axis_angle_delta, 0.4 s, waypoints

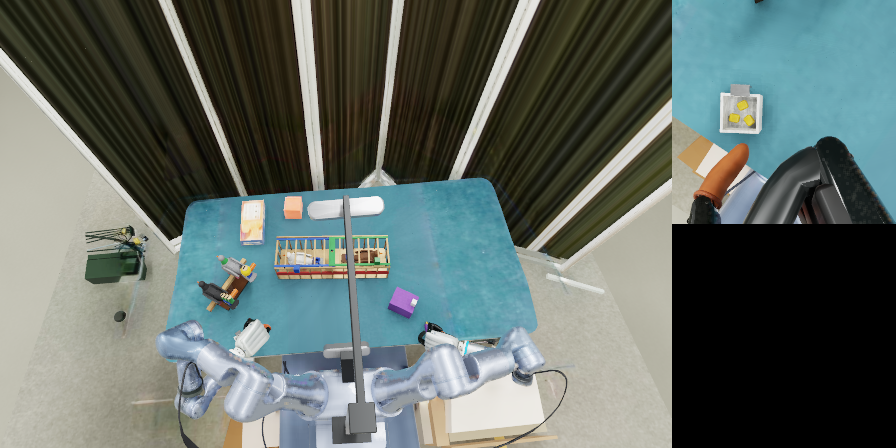R 202 -312 33, 33 1 -94, -3 100 0, 33, tips -38 92 117, -59 120 140, -43 77 79, -57 76 66, -73 78 57. L 222 315 83, 24 15 -96, 58 -82 2, 59, tips 17 85 130, 34 139 143, 30 84 80, 44 81 69, 59 84 56. Camera -103 22 1354, 51 -1 -86, -6 -100 -2

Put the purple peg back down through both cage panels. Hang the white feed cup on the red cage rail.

right position: 0.0 0.0 0.0; rotation: -0.51 0.65 -0.56 0.1; gripper: 3.9; thumb: 0.1 0.1 -0.1; index: 0.0 0.0 0.0; little: 0.0 0.0 0.0
left position: -0.8 4.1 -0.5; rotation: 0.70 -0.65 -0.30 5.4; gripper: 5.4; thumb: 0.0 0.1 -0.1; index: 0.0 -0.1 0.0; little: 0.0 0.0 0.0
